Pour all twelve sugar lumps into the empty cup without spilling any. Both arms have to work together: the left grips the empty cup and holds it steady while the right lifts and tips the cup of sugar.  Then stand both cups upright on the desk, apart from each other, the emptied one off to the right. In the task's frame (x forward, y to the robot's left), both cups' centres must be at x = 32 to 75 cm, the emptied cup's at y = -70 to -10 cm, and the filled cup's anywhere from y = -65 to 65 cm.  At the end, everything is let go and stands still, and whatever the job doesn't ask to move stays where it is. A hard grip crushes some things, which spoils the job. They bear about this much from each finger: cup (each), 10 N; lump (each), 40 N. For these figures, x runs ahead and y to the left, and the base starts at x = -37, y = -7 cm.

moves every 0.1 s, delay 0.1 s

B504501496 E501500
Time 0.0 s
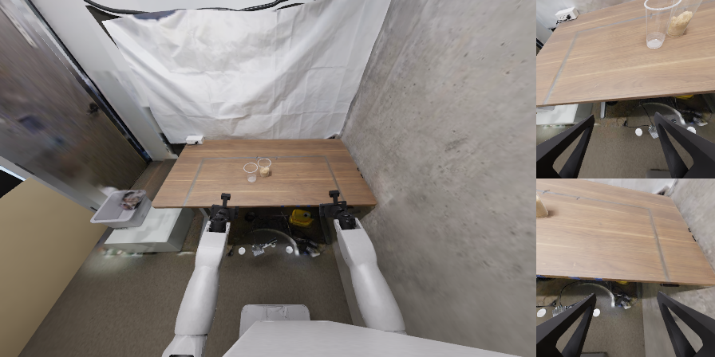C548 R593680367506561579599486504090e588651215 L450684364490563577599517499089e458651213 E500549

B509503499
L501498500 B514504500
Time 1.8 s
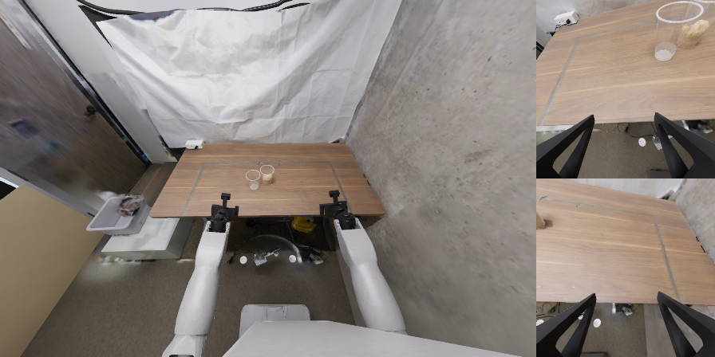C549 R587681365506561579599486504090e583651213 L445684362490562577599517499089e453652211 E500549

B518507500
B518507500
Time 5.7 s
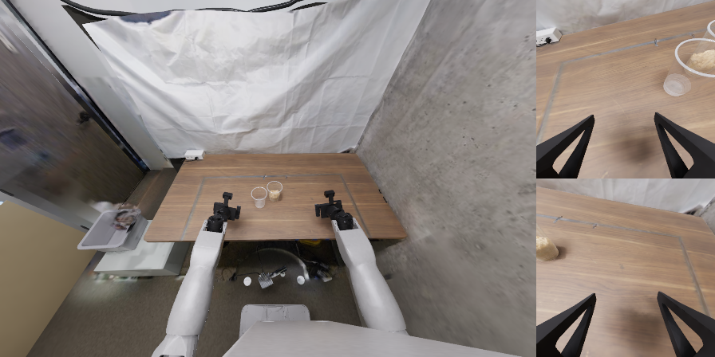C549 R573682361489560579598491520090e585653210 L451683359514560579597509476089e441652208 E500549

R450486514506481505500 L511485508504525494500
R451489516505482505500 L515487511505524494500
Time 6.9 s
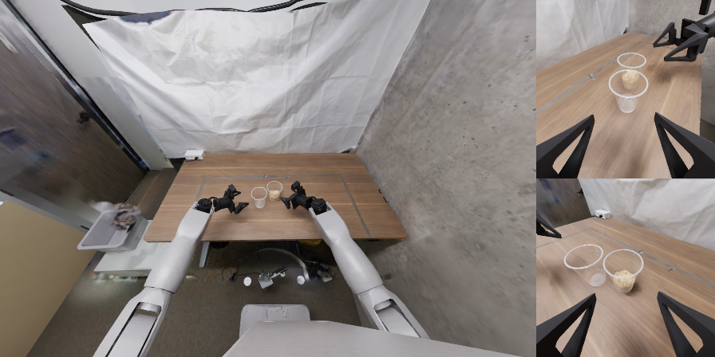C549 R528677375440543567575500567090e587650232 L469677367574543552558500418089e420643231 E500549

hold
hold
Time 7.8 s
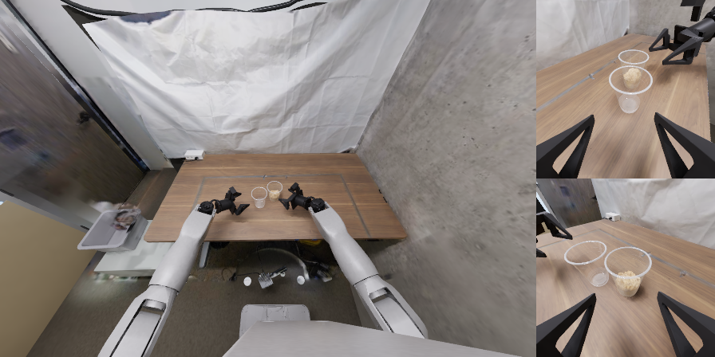C549 R524688379427537557562502579090e586647243 L472686369576537553557501418089e425645234 E500549

R493515522503489504500 L520519510502500495500
R488511519503489504500 L520516512503499495500
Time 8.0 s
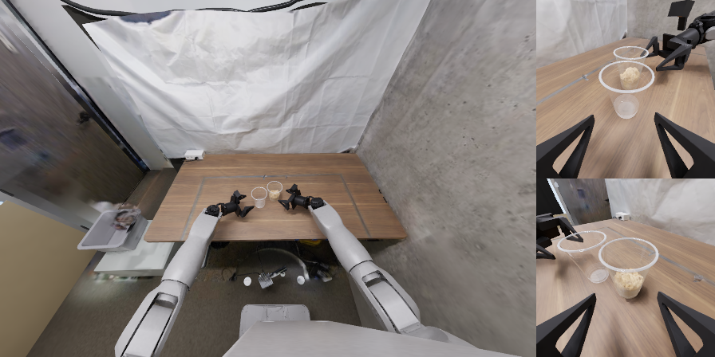C549 R524692384420533550553502585090e584644254 L480693371578532554557499418089e432646237 E500549

R486508513503489504500 L514508509503500497500
R484512514502490503500 L513511512502499497500
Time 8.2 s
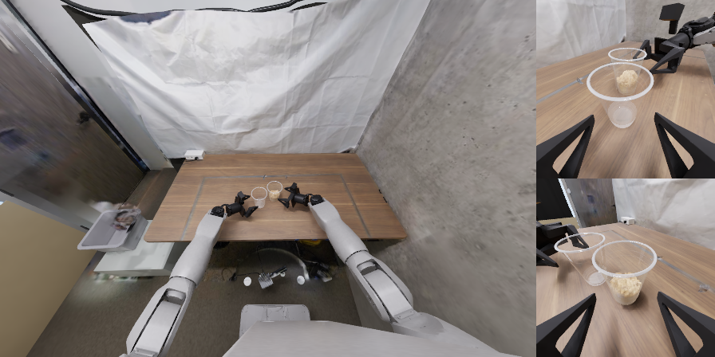C549 R521694385416530545548502588090e581641259 L482694373578529555557500418089e434646238 E500549

R488504511502492503500 L510505507
R487504511501493503500 L514509510503500496500
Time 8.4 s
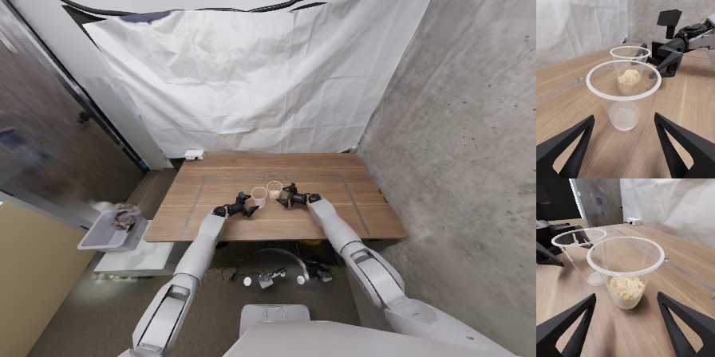C549 R519697387413528540542502591090e578637266 L482696374578528555558500418089e436646241 E500549

R487501509502493503500 L512505507502501497500
R485504510502491503500 L515505509501500497500
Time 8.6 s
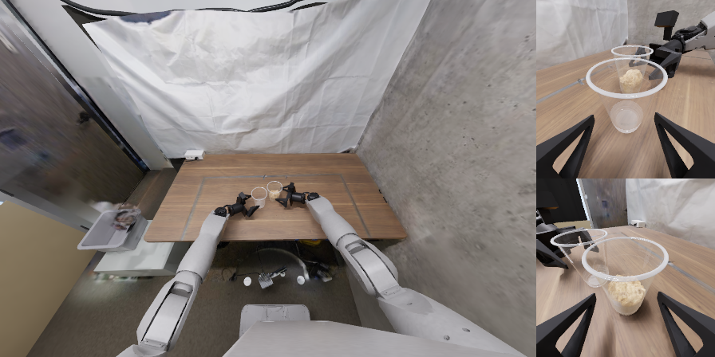C549 R518698388410526536538502593090e574633273 L484698375579525556558501418089e438646243 E500549

R481502509503489504500 L517502510502501497500
R480500510502492503500e464465549 L514503511502500497500
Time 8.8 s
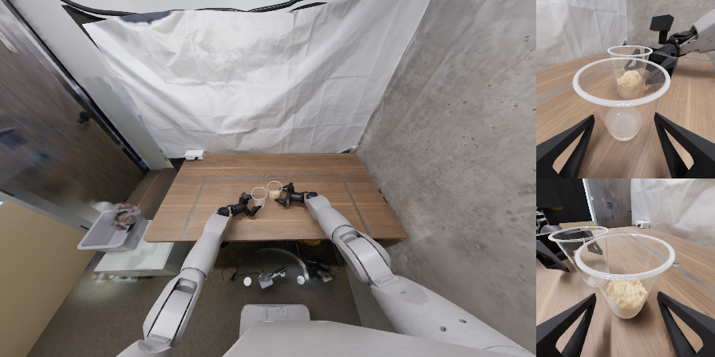C549 R516699389408524532533501594090e569628280 L487698377580524555557500418089e440647245 E500549

R478497510502494502500e473481534 L513504510
R480497507501497501500e481487521 L509505506
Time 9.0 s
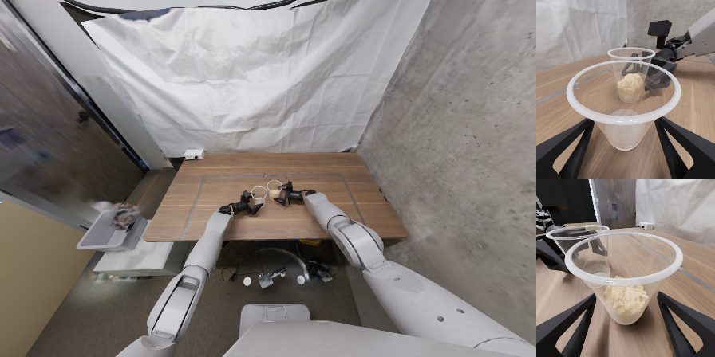C549 R507699392406523527528501596090e559623289 L484698380580522556558500418089e437649247 E500549

R487499504 L506504504
R493502500500499501490 L503502503500500500490
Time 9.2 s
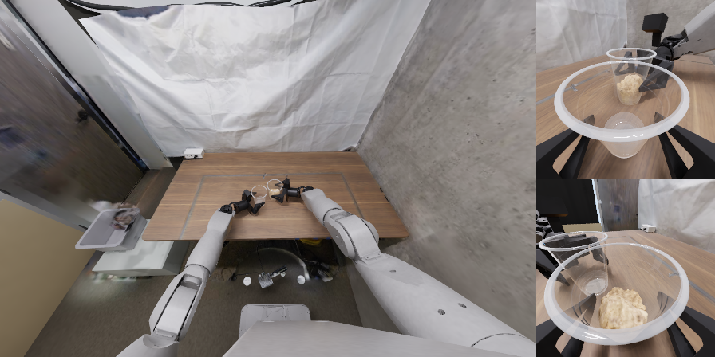C549 R508691393406521527528500596090e561616291 L490694379580521556557500418089e442645247 E500549

R498505498500500500490 L502501502500500500490
R501505499500500500489 L501503500500500501489
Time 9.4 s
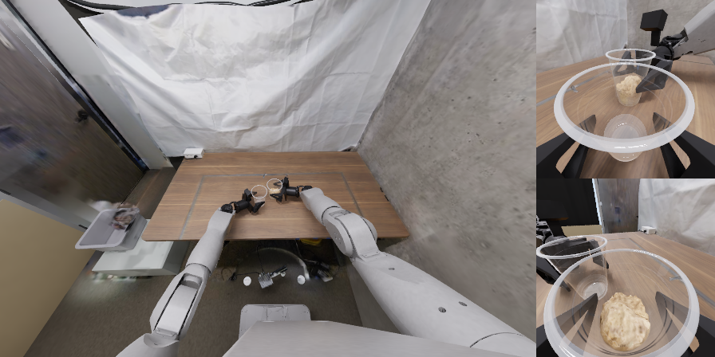C549 R507690393406521526527499596079e560616290 L491693380580521556557500418079e442645247 E500549

R502507497500500500495e498495505 L501503500500500501495
R502508496498500499495e497490508 L501502500
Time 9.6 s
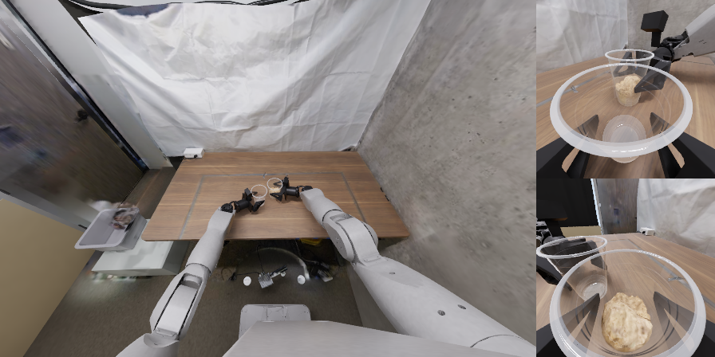C549 R508690393406519527527498596078e561616290 L491692380580521557558500418076e442645247 E500549

R499509496e498495504 L500502500
R499504498499500500506
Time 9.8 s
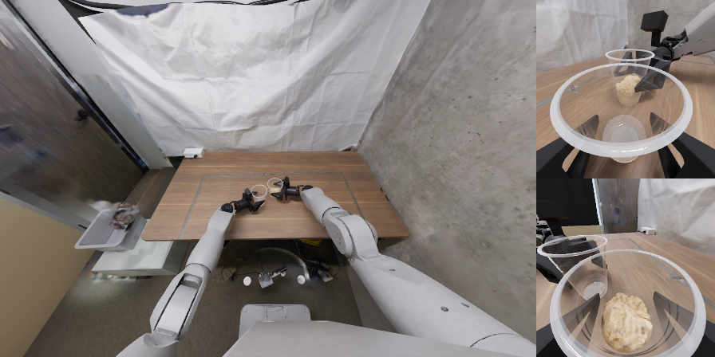C549 R508690394406520528528499596078e560615291 L491692380580521557558500418076e442645247 E500549

R500504497
R501504497
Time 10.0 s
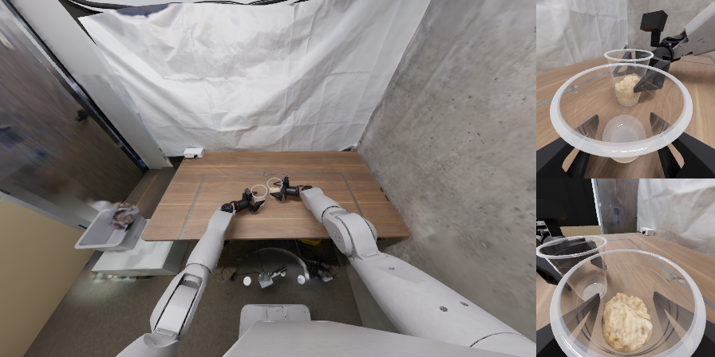C549 R508690394406520528528499596078e560614292 L491692380580521557558500418076e443645247 E500549

R500504497e501503498
R500503497e501503498
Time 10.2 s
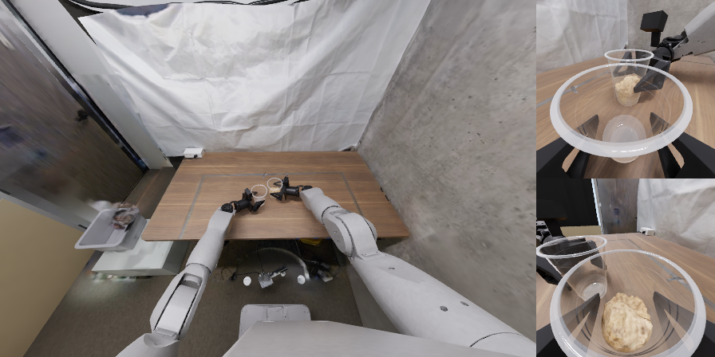C549 R507690394406519528528499596078e560614292 L491692380580521557558500418076e443645247 E500549

R501503498
R501502499
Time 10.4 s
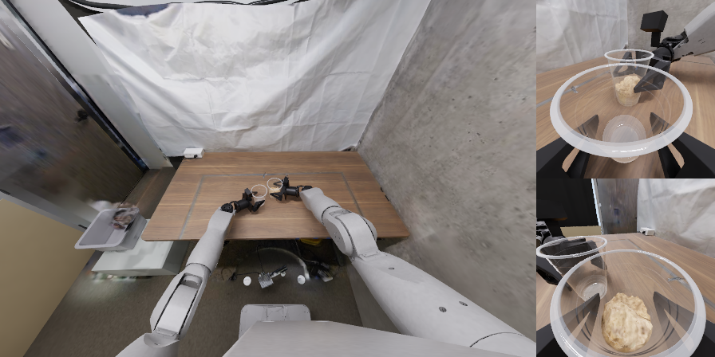C549 R507690394406520528528499596078e560614292 L491692380580521557558501418076e443645247 E500549

R501502499
R501502499
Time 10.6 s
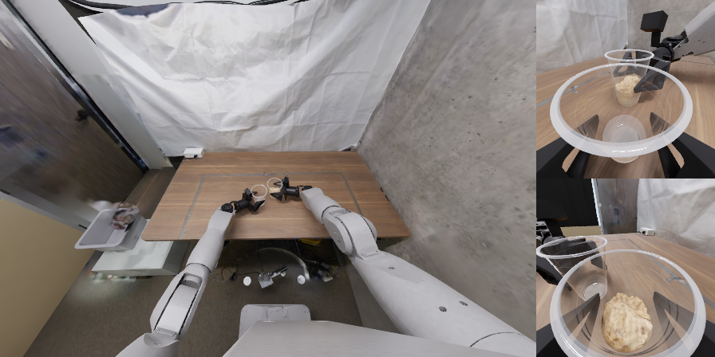C549 R507690394406520528528499596078e560614292 L491692380580521557558501418076e443645247 E500549

R501502499
R501502499
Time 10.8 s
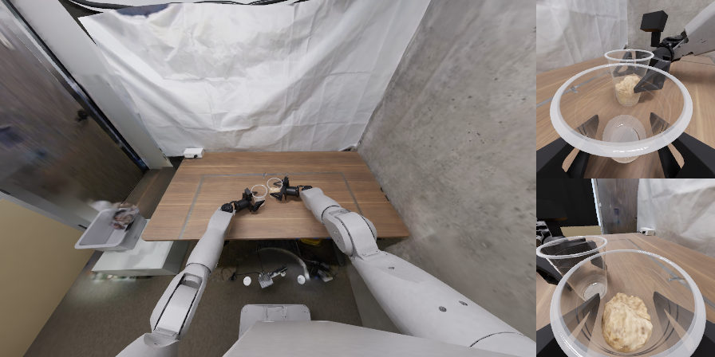C549 R507690394406520528528499596078e560614292 L491692380580521557558501418076e443645247 E500549

R501502499
hold
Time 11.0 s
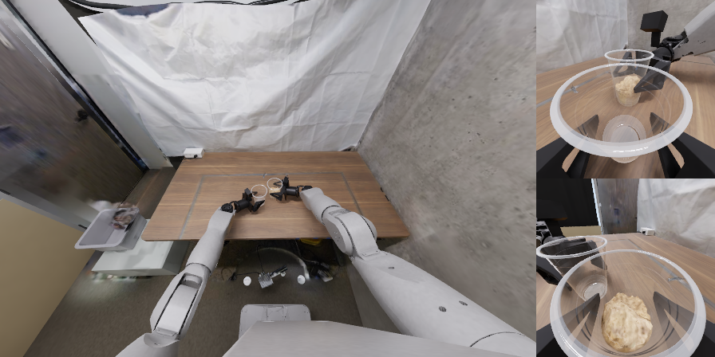C549 R507690394406520528528499596078e560614292 L491692380580521557558501418076e443645247 E500549

hold
hold
R500501499500500500514
